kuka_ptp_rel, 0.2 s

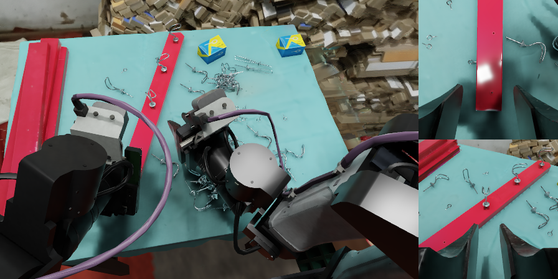R joints 39 96 12 83 13 0, 314 -29 96, 90 43 -3, 43 -90 1, 24. L joints -40 56 27 -11 -15 -12, 235 82 84, 73 -27 -63, -35 -94 0, 57. Camera 51 -3 549, 43 -14 -89, -17 -98 7

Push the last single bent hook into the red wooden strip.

R: PTP_REL {A1 0.08, A2 -0.03, A3 0.00, A4 -0.10, A5 0.08, A6 0.00}
R: GRIP(24.8)
L: PTP_REL {A1 -0.01, A2 -0.11, A3 0.02, A4 -0.19, A5 0.05, A6 -0.02}
L: GRIP(57.3)
